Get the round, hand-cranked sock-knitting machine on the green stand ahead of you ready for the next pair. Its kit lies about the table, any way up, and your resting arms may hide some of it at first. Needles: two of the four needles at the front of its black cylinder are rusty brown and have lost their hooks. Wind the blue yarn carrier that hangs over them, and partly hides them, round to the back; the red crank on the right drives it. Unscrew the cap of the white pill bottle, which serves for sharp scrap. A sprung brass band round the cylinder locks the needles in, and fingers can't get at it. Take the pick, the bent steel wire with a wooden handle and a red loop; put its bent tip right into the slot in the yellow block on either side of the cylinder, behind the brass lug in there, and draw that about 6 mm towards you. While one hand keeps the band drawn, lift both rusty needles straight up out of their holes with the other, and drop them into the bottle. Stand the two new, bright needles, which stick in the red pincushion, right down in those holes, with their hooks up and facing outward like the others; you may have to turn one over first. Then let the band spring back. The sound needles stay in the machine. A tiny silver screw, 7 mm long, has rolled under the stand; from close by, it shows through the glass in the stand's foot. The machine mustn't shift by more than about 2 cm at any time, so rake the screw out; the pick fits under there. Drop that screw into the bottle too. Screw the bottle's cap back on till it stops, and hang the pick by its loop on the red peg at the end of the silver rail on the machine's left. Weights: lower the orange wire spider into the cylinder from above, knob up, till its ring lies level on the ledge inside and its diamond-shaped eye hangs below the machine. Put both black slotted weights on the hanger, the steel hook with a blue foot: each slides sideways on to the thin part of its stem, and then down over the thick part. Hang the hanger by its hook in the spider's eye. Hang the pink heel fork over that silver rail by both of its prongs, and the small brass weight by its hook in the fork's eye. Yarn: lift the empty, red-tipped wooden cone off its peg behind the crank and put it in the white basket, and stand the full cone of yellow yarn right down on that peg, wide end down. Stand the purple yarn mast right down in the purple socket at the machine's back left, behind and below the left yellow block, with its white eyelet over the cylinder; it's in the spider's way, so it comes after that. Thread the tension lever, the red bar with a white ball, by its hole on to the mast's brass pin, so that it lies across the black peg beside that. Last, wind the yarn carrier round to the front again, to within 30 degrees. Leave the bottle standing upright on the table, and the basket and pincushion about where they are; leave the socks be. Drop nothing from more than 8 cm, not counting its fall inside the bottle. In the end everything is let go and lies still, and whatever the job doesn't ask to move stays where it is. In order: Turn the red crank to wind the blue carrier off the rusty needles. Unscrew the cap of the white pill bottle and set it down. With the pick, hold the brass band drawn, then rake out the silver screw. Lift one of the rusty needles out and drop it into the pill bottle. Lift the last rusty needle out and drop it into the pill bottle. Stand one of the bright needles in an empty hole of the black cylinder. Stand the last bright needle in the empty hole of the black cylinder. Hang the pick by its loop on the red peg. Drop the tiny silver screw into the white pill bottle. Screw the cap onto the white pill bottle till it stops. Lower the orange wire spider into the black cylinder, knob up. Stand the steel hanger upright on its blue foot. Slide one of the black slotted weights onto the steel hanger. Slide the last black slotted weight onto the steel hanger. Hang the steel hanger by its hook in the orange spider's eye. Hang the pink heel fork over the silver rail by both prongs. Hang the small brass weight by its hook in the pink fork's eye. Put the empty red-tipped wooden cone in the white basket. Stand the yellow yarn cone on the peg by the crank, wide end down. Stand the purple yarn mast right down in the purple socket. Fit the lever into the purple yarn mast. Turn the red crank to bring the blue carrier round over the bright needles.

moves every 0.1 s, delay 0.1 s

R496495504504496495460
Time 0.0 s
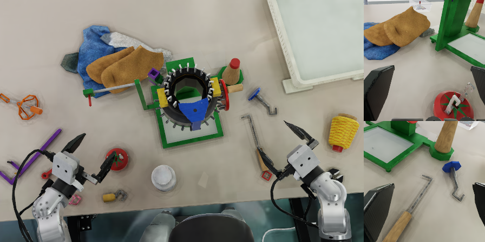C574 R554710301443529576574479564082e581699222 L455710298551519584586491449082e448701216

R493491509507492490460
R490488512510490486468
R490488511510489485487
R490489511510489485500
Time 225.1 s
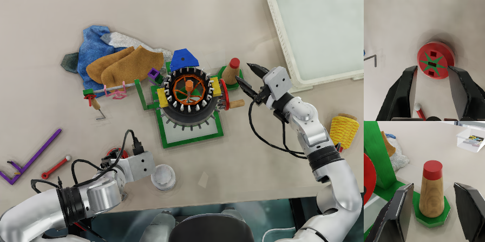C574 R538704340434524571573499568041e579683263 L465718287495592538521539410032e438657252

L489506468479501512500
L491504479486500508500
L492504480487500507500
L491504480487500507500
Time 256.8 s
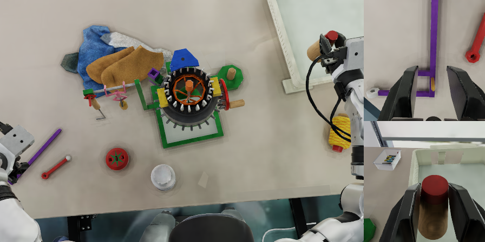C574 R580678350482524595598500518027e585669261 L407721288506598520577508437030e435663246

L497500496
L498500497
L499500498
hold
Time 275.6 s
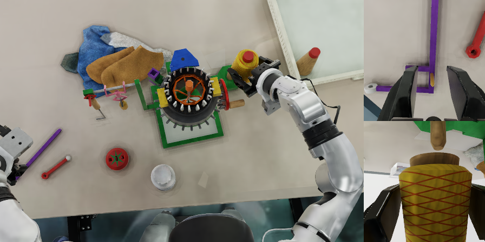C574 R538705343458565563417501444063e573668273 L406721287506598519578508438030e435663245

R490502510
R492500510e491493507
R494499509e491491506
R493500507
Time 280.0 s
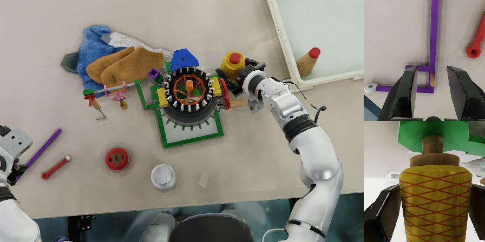C574 R532716347456562565417501444063e566671277 L406721287506598519578508438030e435663245

R501512499
R500512499
R500512499
R501512499
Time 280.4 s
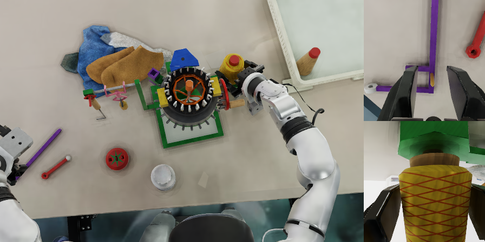C574 R532719347456563565417501444063e565673277 L406721287506598519578508438030e435663245

R500511499
R500511499e494503502
R500510499
R500500500500500500490
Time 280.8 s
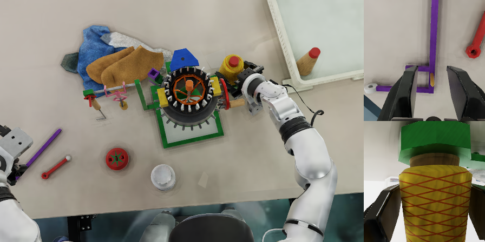C574 R532720348455561565418501442063e564674277 L406721287506598519578508438030e435663245

R500500500
hold
hold
hold
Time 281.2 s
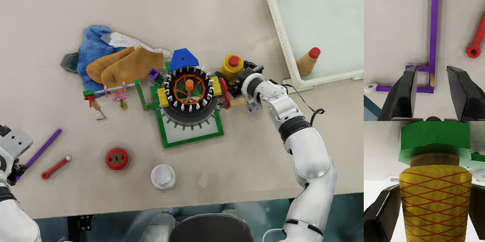C574 R532720348455561565418501443063e564674277 L406721287506598519578508438030e435663245

hold
hold
R500501500500500500514 L500508501500500500492
R501501500500500500512 L500514501500500500492
R500501500500500500509 L500513502500500500495
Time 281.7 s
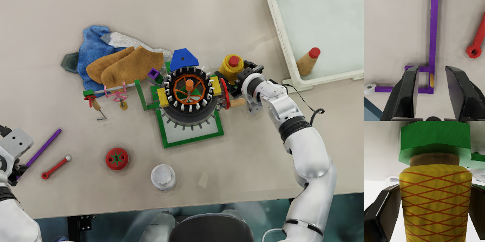C574 R532720348455561565418501443072e563674277 L406724286505598518578507438024e435664246

L501510502
L501510502
L501510502
L501507502
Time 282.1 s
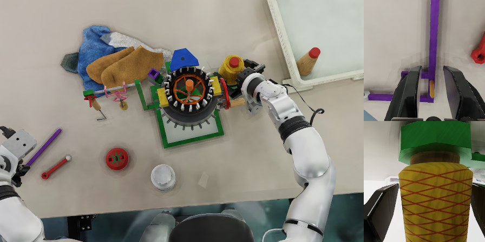C574 R532720348455561565418501443072e563674277 L407728287505598518578507438023e435667247

L500506502
L500507502
L501509502
L500507502
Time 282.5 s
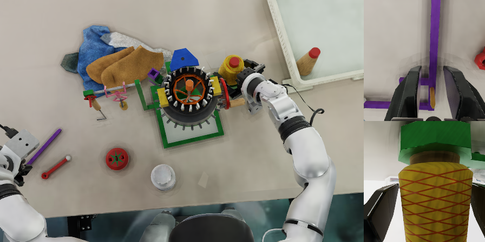C574 R532720348455561565418501443072e563674277 L407730287505598518578507438023e435668248

L500504501
L500502501
L501502501
hold
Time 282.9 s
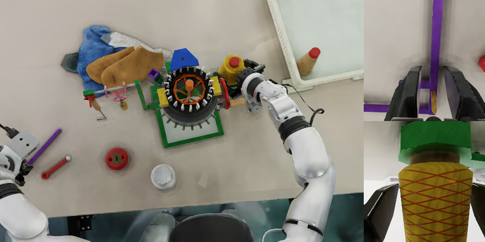C574 R532720348455561565418501443072e563674277 L406731288505598519578508438023e436669249

hold
L502502500
L502502500
L502501500
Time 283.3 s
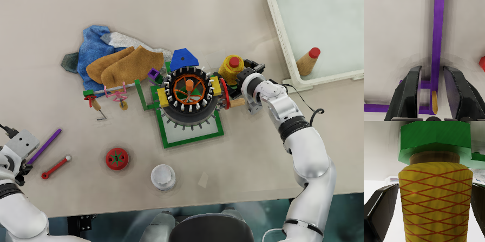C574 R532720348455561565418501443072e563674277 L406731288505598519578508438023e436669249

L502501500500500499476
L501501500500500499476
L500501500500500500490
L500501500500500500493
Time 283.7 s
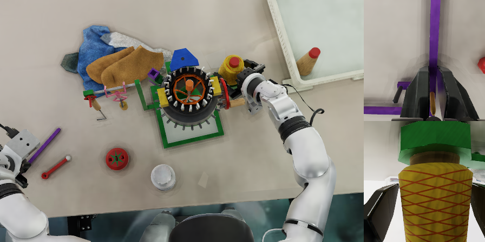C574 R532720348455561565418501443072e563674277 L407731288506598519578507438008e436669249

L500501499500500500493
L500501499500500500493
hold
hold
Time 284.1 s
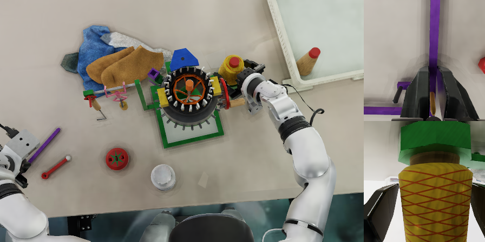C574 R532720348455561565418501443072e565673277 L407731288506598519578508438008e436669249

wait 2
R507493492 L500486501500502501493
R514486484 L500471503501504503493
R509488485 L500474502501504503493
R510491487 L496478505502508507493
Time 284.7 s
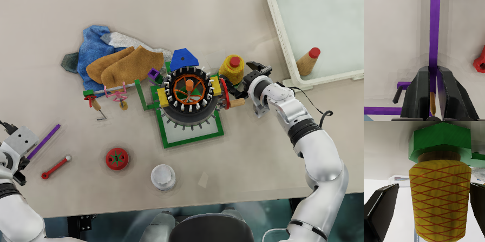C574 R537718344456562565418502443073e570671274 L407724289505598522576510436008e435666248

R519490489 L496478511503513510493
R520479490498503507500 L494472518506517513493
R511471490495505513500 L494472518507517513493
R502470491492507519500 L496472519507517514493
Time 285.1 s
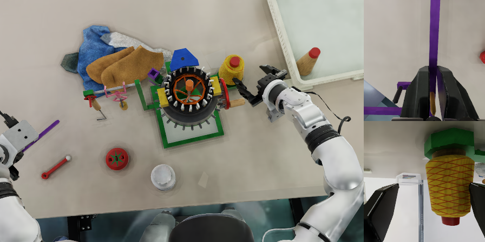C574 R544713341455562565416495446073e576667271 L406716294497596526562522425008e435662246

R498470493491508521500 L498471521508517514493
R497475494491507521500 L500472524509516514493
R497476494491507521500 L502472525510516514493
R497478494492507521500 L503470526511516514493
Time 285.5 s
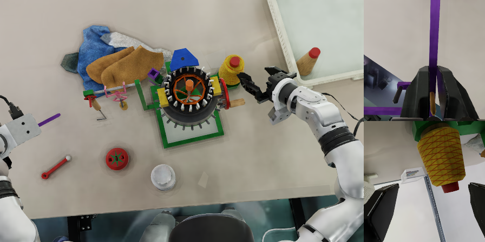C574 R545705338448558562415470457073e579664268 L406708302487592536542538417008e435659246

R497479495492508521500 L505469526511516514493
R496480494492508522500 L508469526511516514493
R495484492491507522500 L510469525512516514493
R494485491492506522500 L512468525512515514493
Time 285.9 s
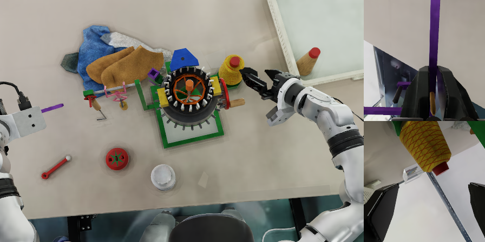C574 R544700336441552562421446470073e581663266 L408699311481585549517552417008e436657246

R493486491492506522500 L514468525512515514493
R493487491492506522500 L515467525512515515493
R492486490492506522500 L516467524512516515493
R492487489492506522500 L519466523513516514493
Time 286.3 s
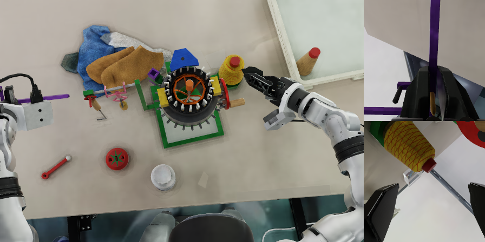C574 R543697333434544561435426483073e584664263 L412690319477575562493562422008e436656245

R492488488492506522500 L522467522513516514493
R492489487492506523500 L525467521512516514493
R493490485492505522500 L525465520512516514493
R493491483491505522500 L527465519513516514493
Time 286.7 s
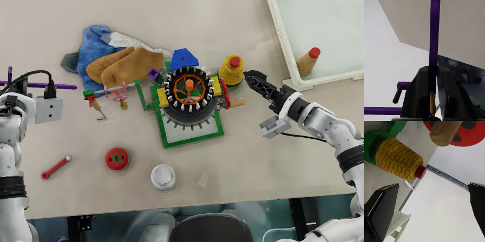C574 R541696327430535562454411498073e587664259 L419681325479564574468567433008e436655246

R493491482491505522500 L529466519513517514493
R493493478490506522500 L531467516513517514493
R493496475490506521500 L532467514513517514493
R493502471489505520500 L534468512512517513493e500502503
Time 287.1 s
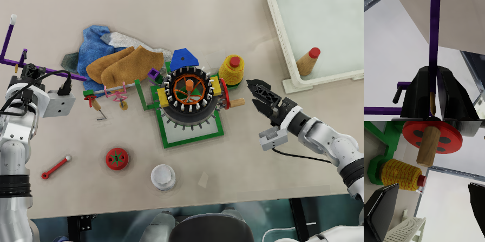C574 R540695320427527563476404513073e589664253 L429674331485552584445567449008e436654247

R493509469488504520500 L534468511512517513493e501503504
R495507478492503513500 L536466511513518513493
R497501490496501507500 L536462510515518513493
R498498497 L536468507514517513493
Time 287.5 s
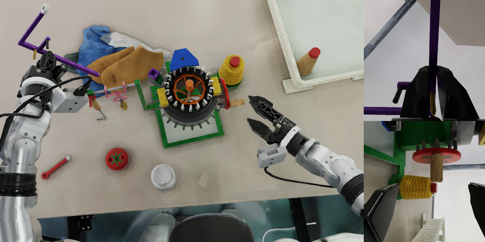C574 R539698313427522564492403524073e591663249 L440667335496542591427561469008e437655248

L537471505513517513492
L538473503513518512493
L538473501513518512493
L537474500513518512493
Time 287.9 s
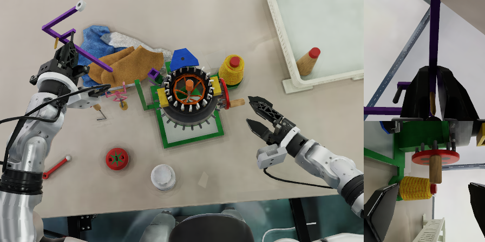C574 R539698312426522564493403525073e591663249 L452661337511532594415552492008e438654249

L538475499513518512493
L537478498513518512493
L536480496513517512493
L535484495513517513493
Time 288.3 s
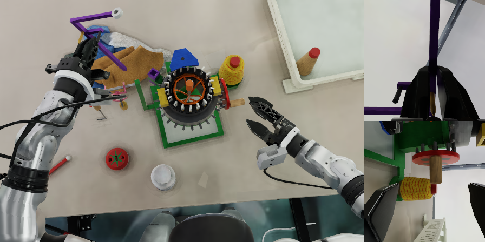C574 R539698312426521564493403525073e591663249 L464658337527525593409538516008e438654251

L535487494513517513493
L534488493513517513493
L534489493513517512493
L531491493513516512493
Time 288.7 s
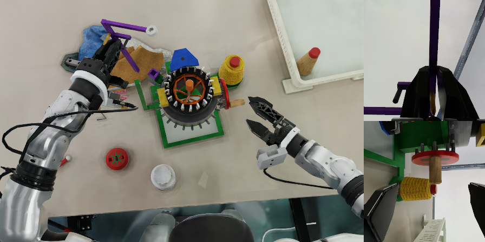C574 R539698312426521564493403525073e591663249 L476658335543521588410522538008e439654253

L528489493512514510493
L522489495510511508493
L519491496509509507493
L515491497508508505493
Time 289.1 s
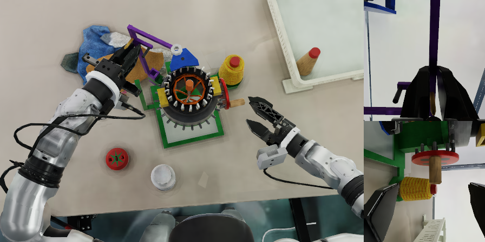C574 R539698312426521564493403525073e591663249 L484659333554520582416509553008e440655255

L512491497508506504493
L511492497507505503493
L509491498506504503493
L507494498505503502493
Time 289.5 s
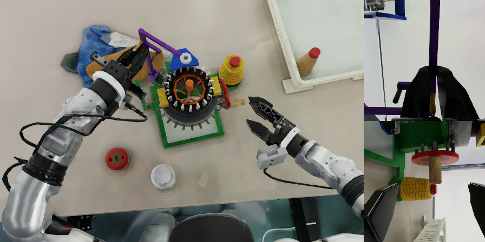C574 R539698312426521564493403525073e591663249 L487660333558520579419503558008e440655256

L504496499504502500493
L503494500505501499493
L502490500505500499493
L502489500504500500493
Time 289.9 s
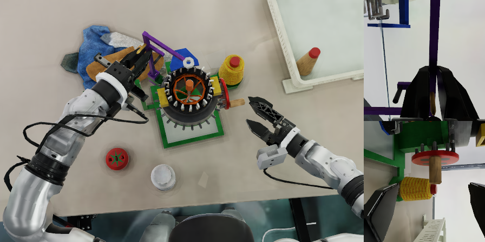C574 R539698312426521564493403525073e591663249 L488662333559520578420502560008e440656256

L502488499504501500493
L502489500504501500493
L502488500504500500493
L501489500503500499493
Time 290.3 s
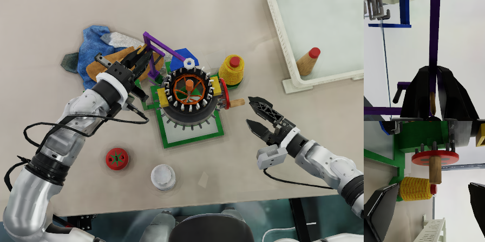C574 R539698312426521564494403525073e591663249 L488661333559519578420501560008e440656256

L502492499
L502496499
L501498500
hold
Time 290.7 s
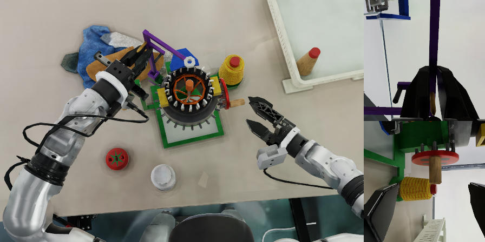C574 R539698312426521564494403525073e591663249 L488659333559518579420500560008e440655256

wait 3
L500501500
L500503500500499501493
L500505500
L500507499499499502493
L499506500
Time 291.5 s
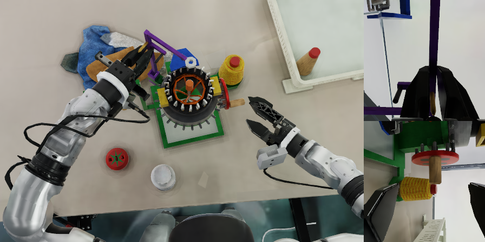C574 R539698312426521564494403525073e591663249 L489659332559517579420500560008e440655256

L499505500
L498505500
L498505500
L498505500
